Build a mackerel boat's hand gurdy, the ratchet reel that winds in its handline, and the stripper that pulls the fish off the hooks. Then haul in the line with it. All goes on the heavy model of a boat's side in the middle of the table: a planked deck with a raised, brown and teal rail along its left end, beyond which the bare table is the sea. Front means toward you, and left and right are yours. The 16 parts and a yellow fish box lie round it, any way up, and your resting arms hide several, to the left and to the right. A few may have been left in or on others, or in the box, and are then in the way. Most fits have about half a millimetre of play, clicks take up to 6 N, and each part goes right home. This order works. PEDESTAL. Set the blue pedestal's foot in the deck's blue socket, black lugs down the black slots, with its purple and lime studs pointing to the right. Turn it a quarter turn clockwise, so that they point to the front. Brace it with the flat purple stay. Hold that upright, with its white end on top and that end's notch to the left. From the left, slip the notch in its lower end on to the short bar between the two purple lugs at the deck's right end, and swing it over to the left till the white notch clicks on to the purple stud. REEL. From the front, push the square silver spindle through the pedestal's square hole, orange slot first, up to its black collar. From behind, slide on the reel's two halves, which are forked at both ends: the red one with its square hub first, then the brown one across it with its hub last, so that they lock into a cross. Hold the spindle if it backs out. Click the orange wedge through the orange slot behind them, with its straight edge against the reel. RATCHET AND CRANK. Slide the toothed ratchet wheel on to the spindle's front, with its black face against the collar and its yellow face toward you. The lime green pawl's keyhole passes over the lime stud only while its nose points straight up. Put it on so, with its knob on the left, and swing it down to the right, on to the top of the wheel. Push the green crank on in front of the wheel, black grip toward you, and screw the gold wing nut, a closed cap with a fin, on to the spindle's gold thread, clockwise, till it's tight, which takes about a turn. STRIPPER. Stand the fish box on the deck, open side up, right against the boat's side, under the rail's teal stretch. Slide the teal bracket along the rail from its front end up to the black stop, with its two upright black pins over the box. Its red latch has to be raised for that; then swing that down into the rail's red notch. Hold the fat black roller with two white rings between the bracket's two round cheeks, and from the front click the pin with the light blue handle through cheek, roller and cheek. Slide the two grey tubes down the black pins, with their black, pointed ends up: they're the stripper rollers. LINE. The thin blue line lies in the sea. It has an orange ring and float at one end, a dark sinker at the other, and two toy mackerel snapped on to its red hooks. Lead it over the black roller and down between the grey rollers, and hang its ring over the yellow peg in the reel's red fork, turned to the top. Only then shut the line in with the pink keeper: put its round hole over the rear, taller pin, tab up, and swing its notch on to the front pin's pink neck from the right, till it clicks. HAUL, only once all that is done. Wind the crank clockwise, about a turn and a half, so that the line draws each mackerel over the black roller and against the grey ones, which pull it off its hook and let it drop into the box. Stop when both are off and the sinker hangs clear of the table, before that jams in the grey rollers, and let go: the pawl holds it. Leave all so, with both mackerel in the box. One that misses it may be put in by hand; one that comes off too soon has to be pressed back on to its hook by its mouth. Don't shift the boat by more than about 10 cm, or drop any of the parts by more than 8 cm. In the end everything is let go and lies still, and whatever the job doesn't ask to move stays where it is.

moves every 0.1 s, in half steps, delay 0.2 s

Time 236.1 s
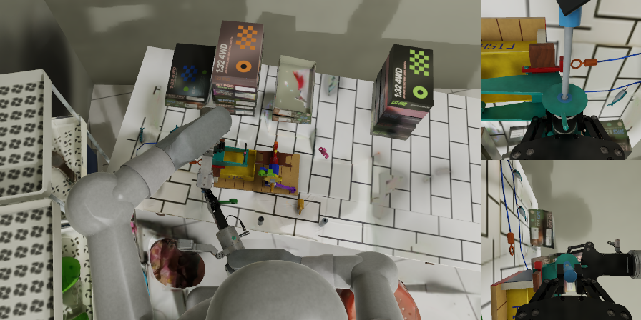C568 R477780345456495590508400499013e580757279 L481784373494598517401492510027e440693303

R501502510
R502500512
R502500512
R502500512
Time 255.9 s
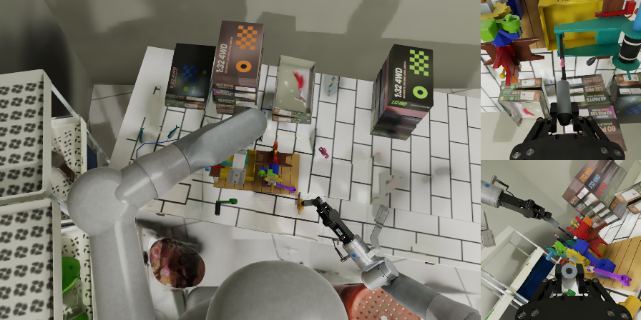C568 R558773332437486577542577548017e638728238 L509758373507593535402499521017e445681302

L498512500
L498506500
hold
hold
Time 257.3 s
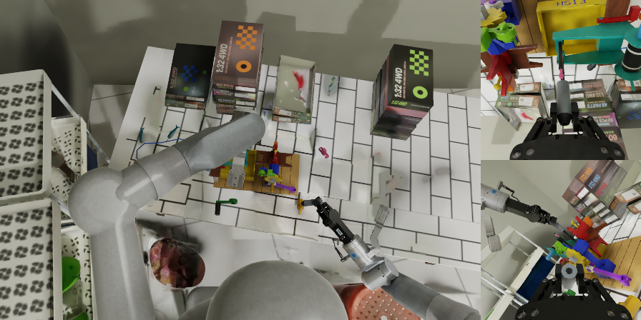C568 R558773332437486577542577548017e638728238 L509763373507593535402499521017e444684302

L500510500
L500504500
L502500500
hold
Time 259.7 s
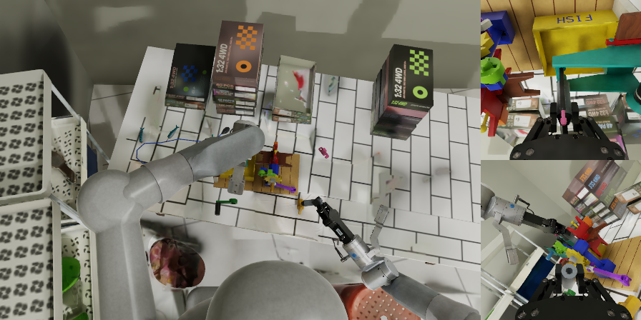C568 R558773332437486577542577548017e638728238 L509777373506593535402499520017e445692304

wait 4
R495490505496506515490 L500500500500500500514
R491482509494510529490 L500500500500500500513
R485478506495510535490 L500470500500500500510
R487480508494510533490 L500440498
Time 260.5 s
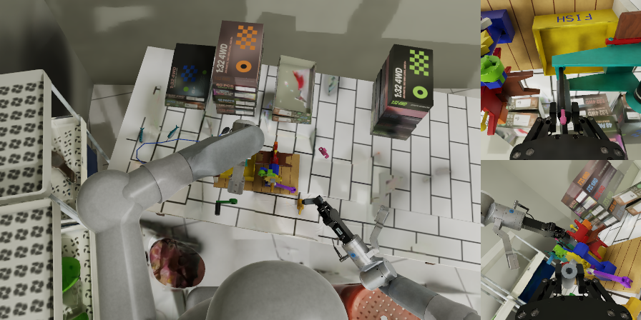C568 R558772333441484579538580546017e637729238 L509777373506593535402499520023e445692304

R488486504497506523490 L501444504
R488486504497506523490 L502444502502498498500
R491484507496508527490 L501434496
R489484506497506523490 L502434500
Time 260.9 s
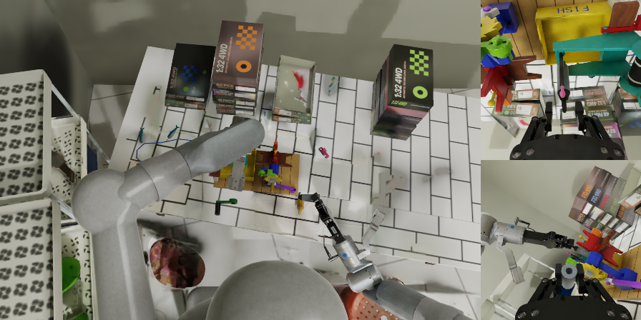C568 R556769334450475583524588541017e635735238 L509768373507594535402500520029e444688303

R491486505497506521490 L504436497499496496500
R491484507495506523490 L507430491497494494500
R489482506495506525490 L507422495499494494500
R489482506496508527490e475538479 L509422493499494494500
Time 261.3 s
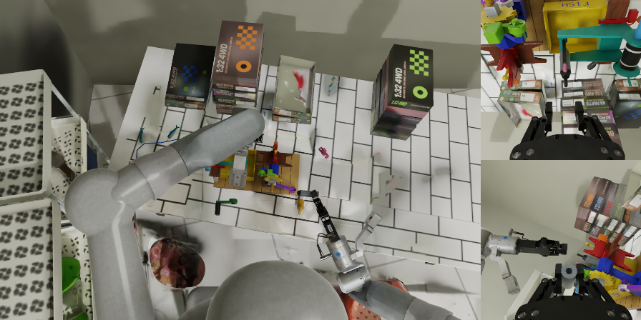C568 R555766336459470586511592537017e632741237 L510756371508594533402502517029e443682302

R489482506496508529490e468544472 L509424491499492492500
R492486503495508525490 L507434493499494492500
R493486507496508529490 L510444487498490488500e497454478
R489480510495510535490 L515448478496486484500e497452476
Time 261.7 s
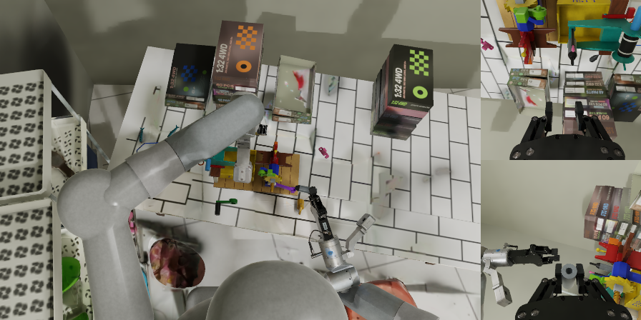C568 R553763337470467589496594534017e627748234 L512742369511594532401508513029e442676299

R485476510495510537490e445554465 L515456474498484484507
R487474508495510537490e435558454 L518472469496482482507
R491480507493512539490 L524488465493482479505
R489480508493512537490 L525494462493482479500e480482485
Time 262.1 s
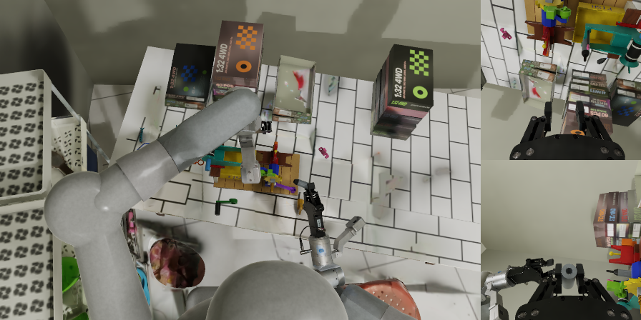C568 R551759339484464592477592531017e619756230 L516733364519593530402520502032e440669296

R493484505497508523490 L527502458491482477500e478484483
R496492503499502508490e461520467 L523508461491480477500
Re467514462 L525516458491478475500
R506504499 L528522456491478475500
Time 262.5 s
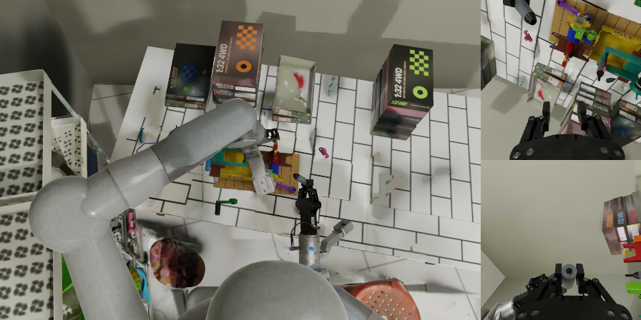C568 R550756341497466594461587530017e609763226 L521733356531591528408536487035e436668293

L530526454491480475500
L530528452491480475500
Re479508479 L530528452488478473500
Re474508475 L530528452488478473500
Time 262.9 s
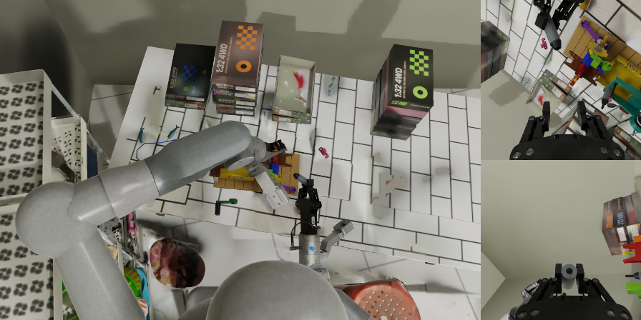C568 R550757341497467594460587530017e605765222 L527736348543585529419551470035e429670292

R504502497 L526528456491482477500
R500500498 L523526463491486481500e483538508
L518522471492488485500e489536510
L518522483495494493500
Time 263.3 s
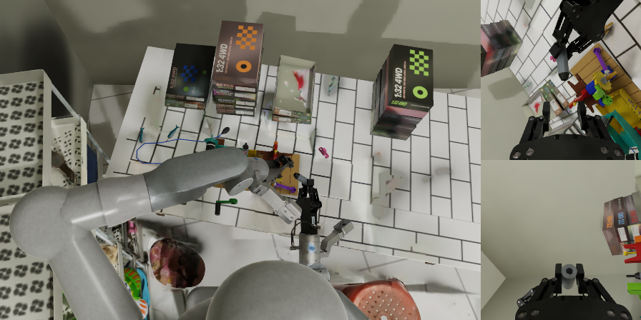C568 R550756341497466594460587530017e603765219 L533741340553578531435562456035e425675293

Re482506484 L515520494497498496500
Re482506484 L514518500
L510516501
L510516501498498500500
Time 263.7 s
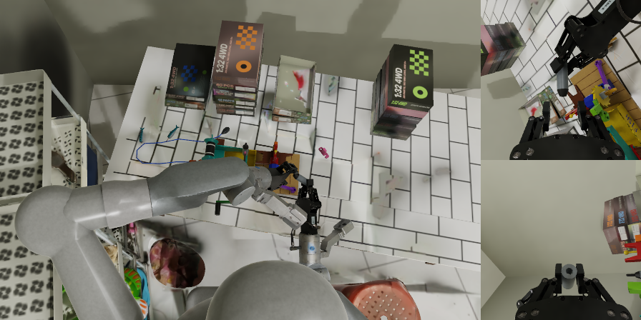C568 R550756341497466594460587530017e602766218 L537744338557576532441564451035e424680294

L510516501
L510516499
L506514499500500498500
L504508499
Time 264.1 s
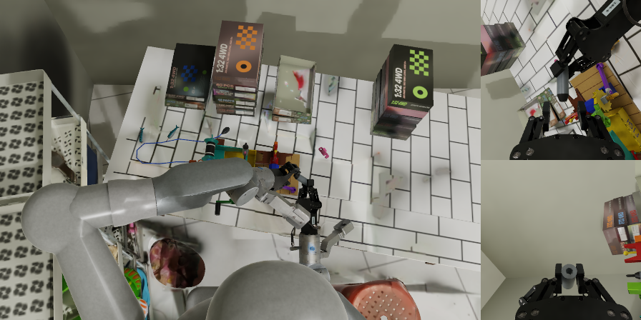C568 R550756341497466594460587530017e601766217 L539747338557576532442564450035e426681296

Re491502493 L500506498
Re491502493
hold
hold
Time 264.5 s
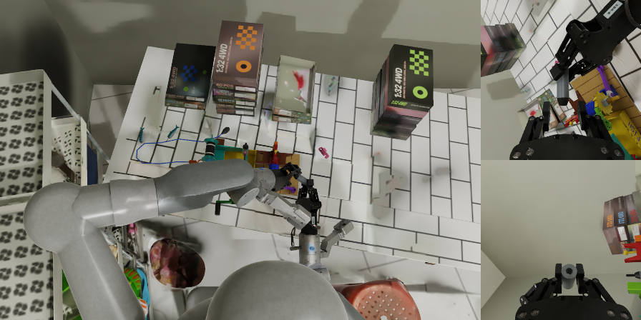C568 R550756341497466594460587530017e600766217 L539748338558575532442565451035e426682296

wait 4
L509510505
L517518508
L519522508
L515518506498500502500
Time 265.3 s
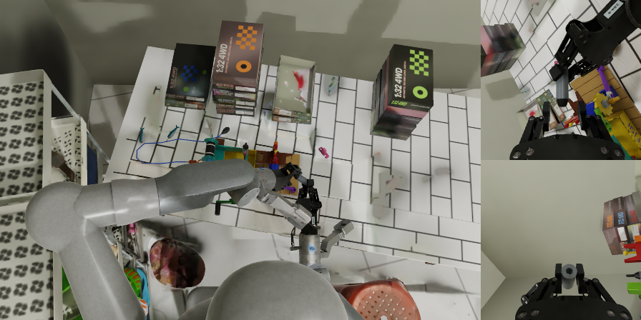C568 R550756341497466594460587530017e600766216 L540749339558575532442565450035e427683297

L513514506
L511510505
L509512505
L509512507
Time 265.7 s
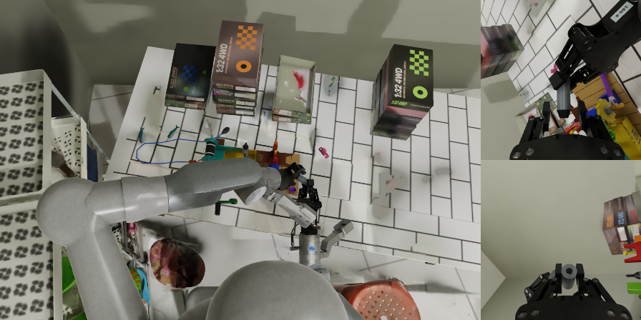C568 R550756341497466594460587530017e600766216 L543752340557576531442564450035e431684299

L509512505
L506506503
L502502502502502500472
L502500500502502500472
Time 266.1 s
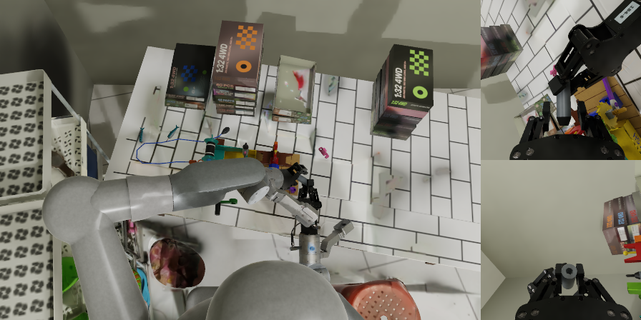C568 R550756341497466594460587530017e600766216 L545754341557576531442564450035e433685300

L500500500500500500481
L500500500500500500491
L500500500500500500491
L500500500500500500491
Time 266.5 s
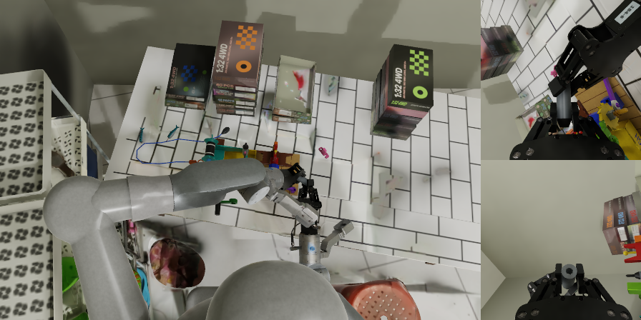C568 R550756341497466594460587530017e600766216 L545755341557576531442564451017e433685300

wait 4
R500500500500500500517
R500500500500500500517
R500500500500500500514
hold
hold
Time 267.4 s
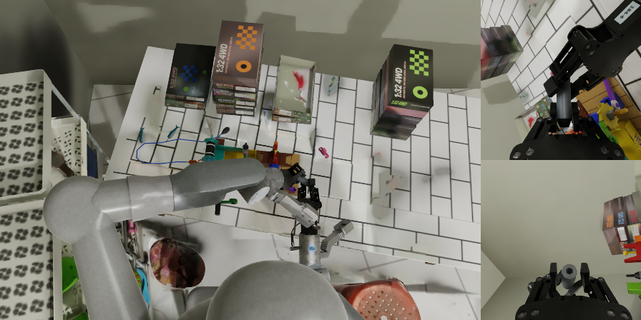C568 R550756341497466594460587530031e600766216 L545755341557576531442564450017e433685300

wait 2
R500510472500500498500
R501520445499498496500
R500520454
R495518466494492487500 L483500512508506511490
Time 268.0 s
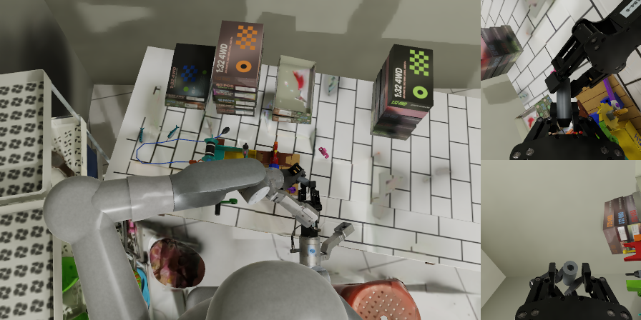C568 R550757337497466594461587530033e601765214 L545755341557576531442564450017e433685300

R494514469493488475500 L469500524517512522490
R494518469490484467500 L462496531522514525490
R494518471489484465500 L462496529520516526490
R497514474489484465500e557450492 L462496529520514526490
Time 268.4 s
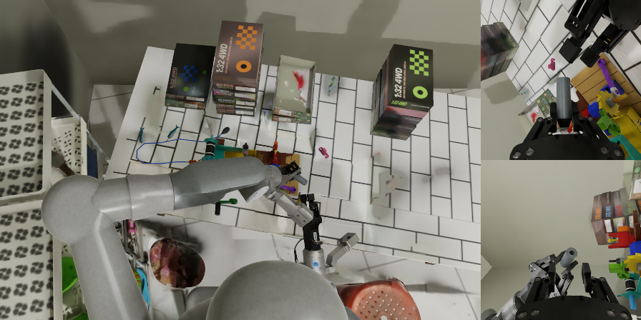C568 R549761330487471595471593524033e608759210 L541755343551579534433562459017e434682299

R495514476490484467500e554448497 L462496531520514526490
R496514482490482467500 L462498529520516526490
R494516487489482465500 L460498532522514525490
R495512495491484465500 L462498529522514525490
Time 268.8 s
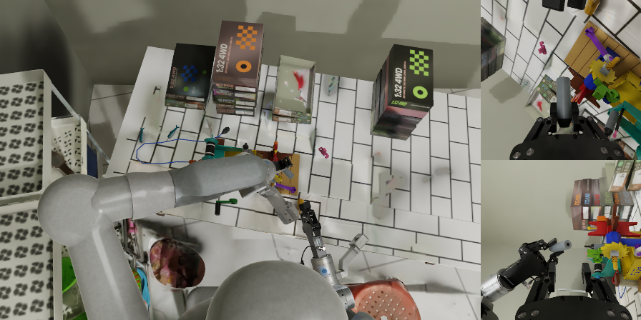C568 R548765325471484594492599514033e620750210 L533755349541582540419553475017e435675297

R496512499491484465500 L461498527520514526490
R495510507491482465500 L461498527520514526490e503486494
R494508513492482467500 L461498527520516528490e503488496
R495508521492482467500e524470531 L461500525518516526490
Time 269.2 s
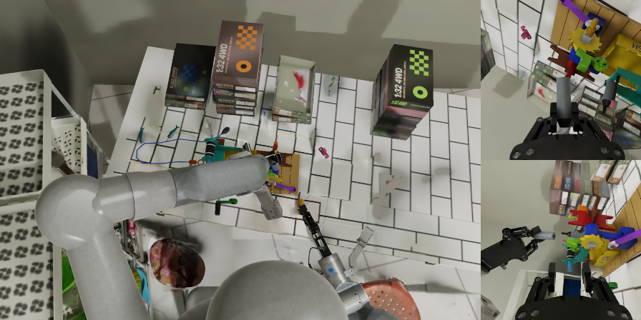C568 R547770324458501591516599506033e630740215 L525755355531582548408539491017e437671295

R495508525491482465500e518478532 L461500527520514526490
R496506531493484465500 L461500527520514526490
R494504531494484469500 L463500525518514526490
R497498521498490482500 L476498515512508515490
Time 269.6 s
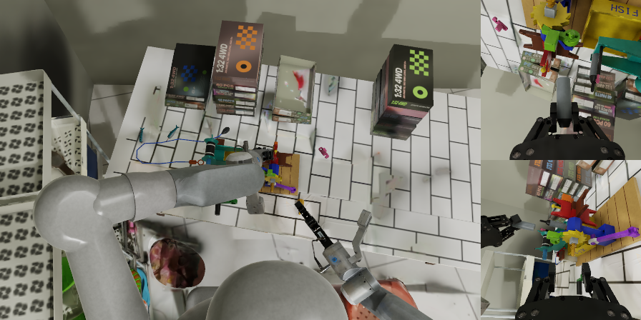C568 R546774328450521584539592501033e635734221 L517755361521579557403522506017e438668294

R496498519498492484500 L482498513510508513490
R496508517495490480500 L480500515510510515490
R499502520497490480500 L480500515510508513490e494506501
R500500516498494486500 L485500510507506509490e490510503
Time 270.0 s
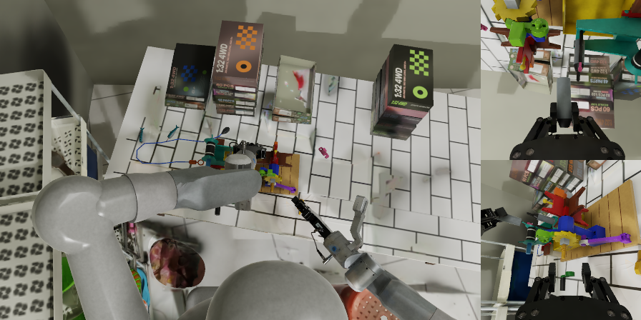C568 R545775332447532578553585501033e636733226 L512755365516576563401509515017e439666293

R499496508499498494500 L490508503503502506490
L494512503
L494516503503502504490
L494518503
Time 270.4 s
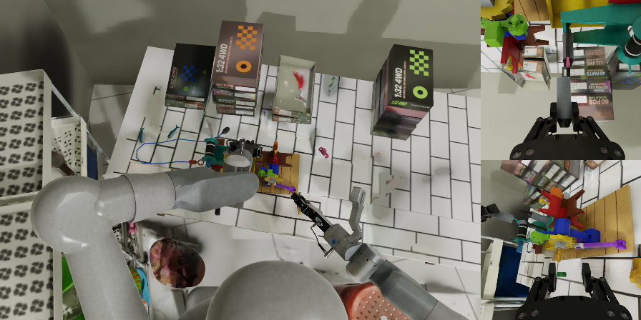C568 R545776335448538576560580501033e636733229 L510755367514574566402502518017e438667293

L496518501503502504490e491522509
L498512500e491520509
L502508498
L502500500
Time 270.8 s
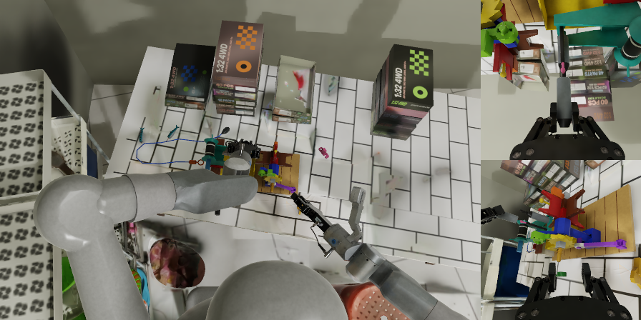C568 R545776334447538576560580501033e636733229 L509758367513573567402499520017e438669295

L500498500
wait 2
L498502500502500498490
L498506502
L498512502
L498514500
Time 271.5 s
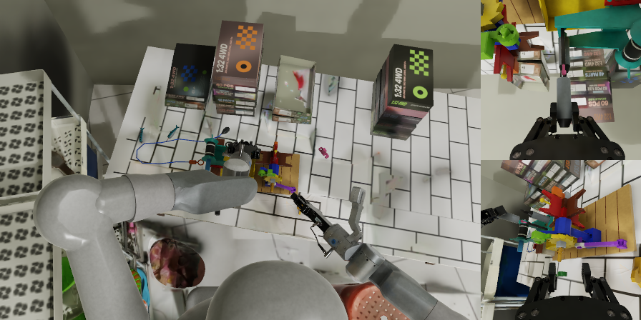C568 R545776334447538576560580502033e636733229 L509758367513573568402500520017e437670295

L500512500e491520507
L502514500e491522507
L500512498
L498506500
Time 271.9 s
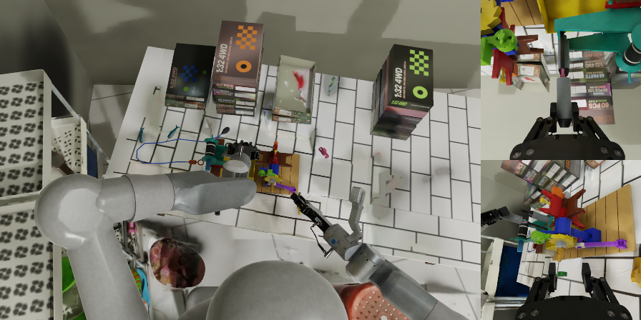C568 R545776334447538576560580502033e636733229 L509760368514572568402500520017e436672296

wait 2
L498504500
L498510500
L498514500
L500516500
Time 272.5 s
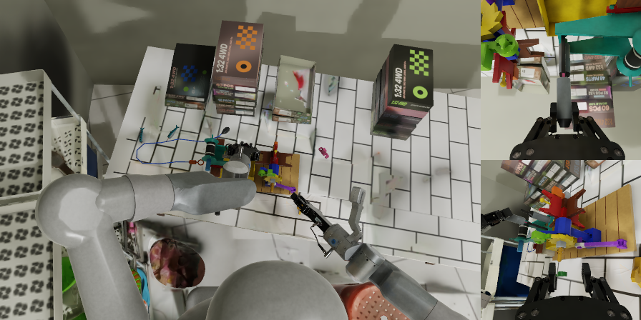C568 R545776334447538576560580502033e636733229 L509761367514572568402500520017e436674297

L502514500
L502514500e495518507
L500510500e493516505
L500506500
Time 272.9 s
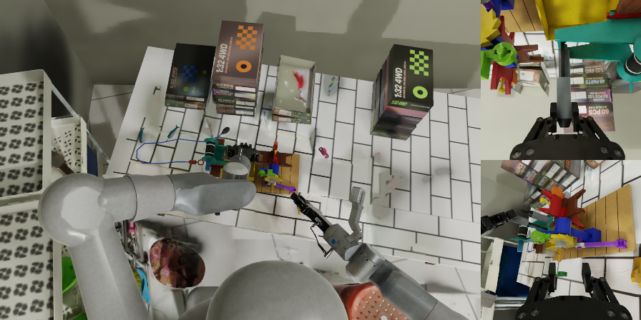C568 R545776334447538576560580502033e636733229 L509764367513572568402500520017e436675297

hold
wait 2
L500512500
L500524500
L500530500
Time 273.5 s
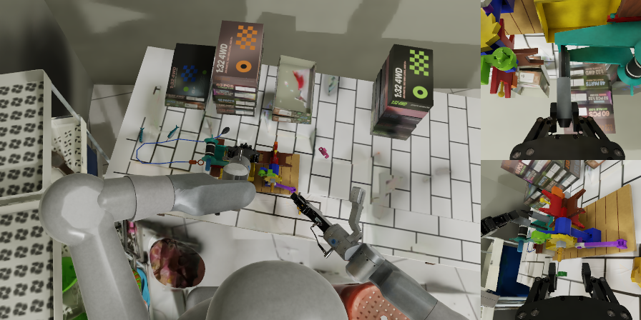C568 R545776334447538576560580502033e636733229 L509765367514573568402500520017e436677298

L500532500
L500520500
L500518500e493522505
L500518500e493524505
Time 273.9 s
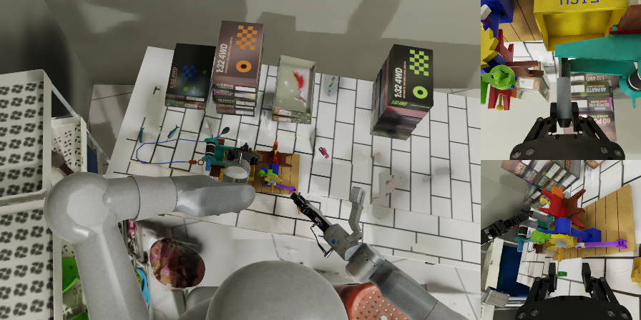C568 R545776334447538576560580502033e636733229 L509770367514573567402500520017e436680299

L498520500
L500512500
L500512500
L500514500502500498490
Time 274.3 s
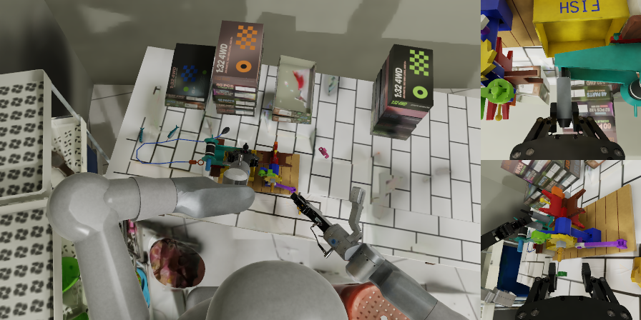C568 R545776334447538576560580502033e636733229 L509773367514573568402500520017e436683300

L500516500
L500518500
L500512500
L500506500
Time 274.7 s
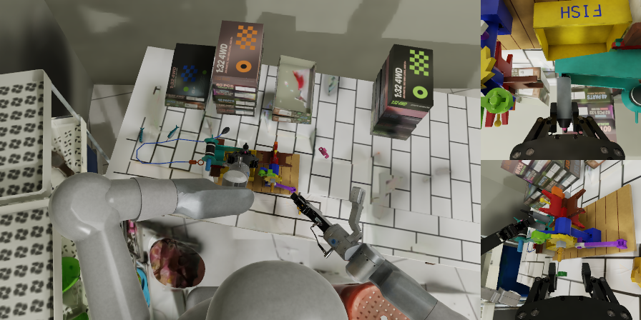C568 R545776334447538576560580502033e636733229 L509775368514572568402501520017e436685301

hold
hold
R504506497504504487488 L500502500500500500514
R507512495508508473488 L500500500500500500513
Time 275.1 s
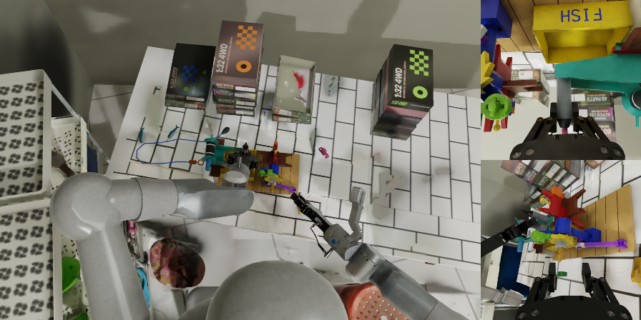C568 R545776334447538576560580502033e636734229 L509776368514572568402501520017e436685301

R503512492510508472492 L500470498500500500511
R501508492511508474500 L499440496
R501508494506506481500 L498438502
R501508494508508481500 L488466489494498501500
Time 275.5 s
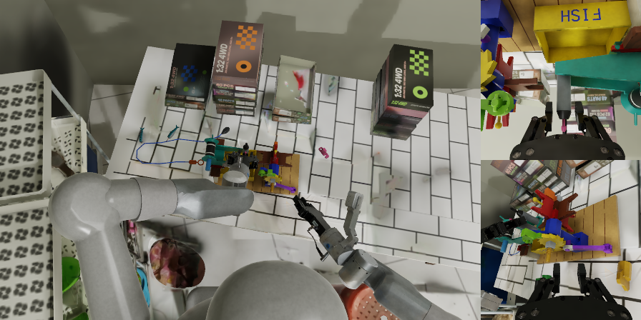C568 R547778334459542581573568502022e634736229 L509774367514573567402501520029e436684300

R507514493510510472500 L478490471484496504500
R501520490507508477500 L473514463482494504500
R499518492506506481500 L472534459480494503500e480518499
R503520496506506481500 L470552456476494503500e478526501
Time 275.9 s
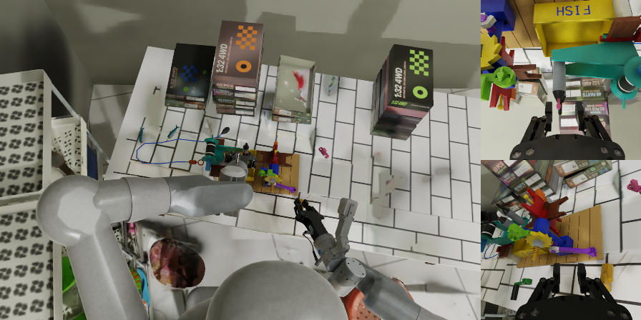C568 R548781332471543586584554501022e632741229 L506769363512577563402500518029e433680298

R502516498504504487500 L480536470484496502500
R501520496504504487500 L480534470486496502500
R505524495506506481500 L473544461480494505500
R503530494505508479500 L466556454476494505500
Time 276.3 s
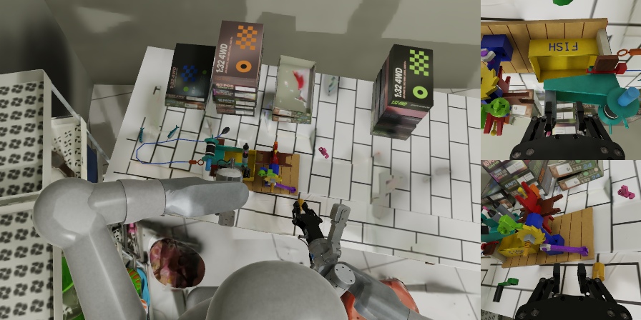C568 R549784331480542588590543500022e628746229 L501776356508585553401501515029e430683298

R501520496502504488500 L478536471484496502500
R501524496502504488500 L478536471484496502500
R506528497506506483500 L475546461480494505500
R503538494506506481500 L468556454476494505500
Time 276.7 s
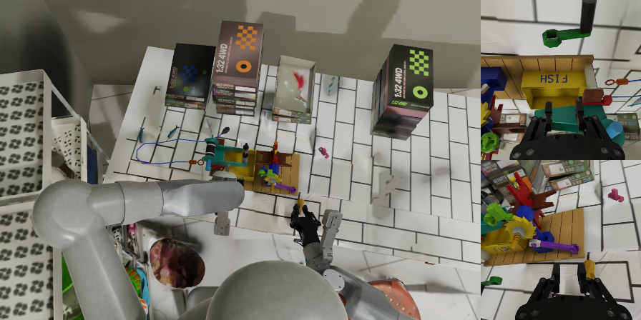C568 R549788330488541591595532497022e624750229 L497785349505591541401500512029e428686298

R503526496502504488500 L478536471484496504500
R503528496502504488500 L478534473486496502500
R504526497506506483500 L477538467482496502500e488528500
R501532494504506485500 L475540465482494504500e488530500
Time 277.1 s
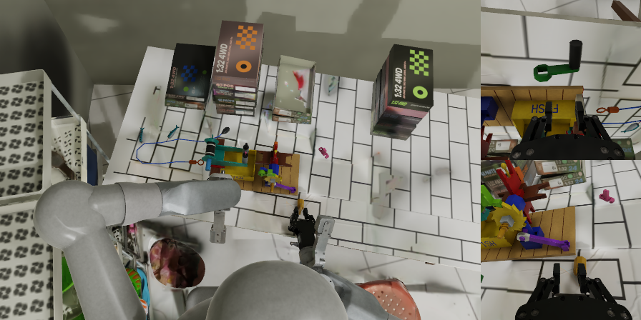C568 R550793330496538592597522495022e621754229 L492793342501596530400499509029e428689299

R501524496503504490500 L482532474486494502500
R504520497503502492500 L487526478488498502500
R504520497503502490500e478516483 L490514489494498501500
R503522496502504488500e475518479 L496504497
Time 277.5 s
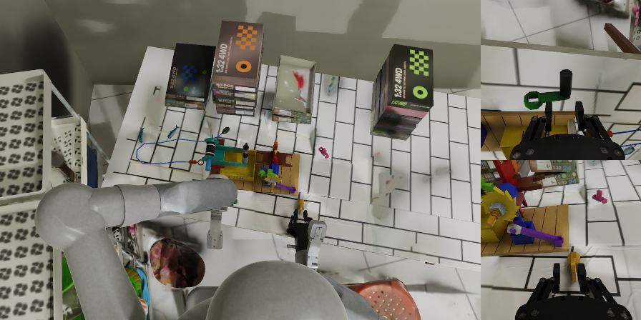C568 R551797329503535594599513492022e617758228 L488800336499598519400497506029e426693299

R503524494501506490500
R503520496501504492500
R503518496503502492500
R504518497503502492500
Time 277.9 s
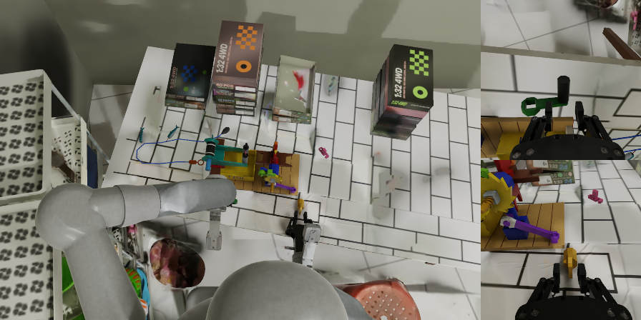C568 R551801329508533594599506490022e613761226 L487801335498598518400497506029e426694299

R502520498503502492500e478512483
R502510498e481510478
R503510496
R504504497
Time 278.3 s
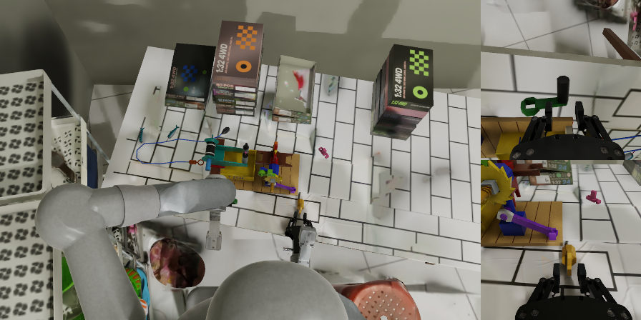C568 R551803328510530595599501489022e610762225 L487801335498598518400497505029e426694299

hold
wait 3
R502506514 L500518498
R502508530 L499536496
R504506532 L499540494498502500500
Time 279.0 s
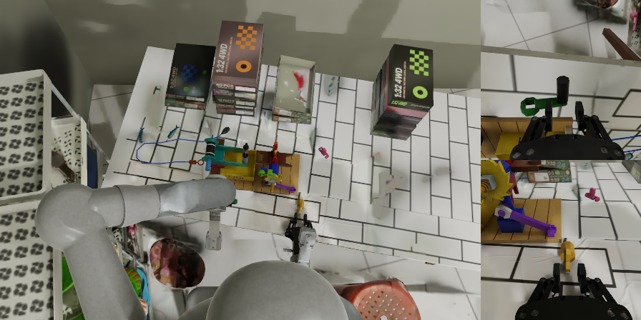C568 R552804328511530595599500489022e609763223 L487802335498598518400497505029e426694299

R503504526 L501534496
R502502514500502500478e488506500 L502520500500502500477
R499500506500502500478e489506495 L502508498500500500477e496512499
R498500500500500500488 L502502500500500500485e494508499
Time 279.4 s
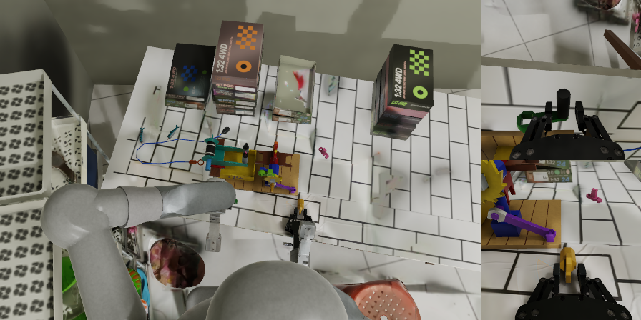C568 R552806333511530595599500488017e608764225 L487808334498598517400497506026e427698300

R500502500500500500495 L502502500500500498492
R500502500498500500495 L500502500500500498492
R502502500498500500495 L500502500500500500492
R501476494 L506470499
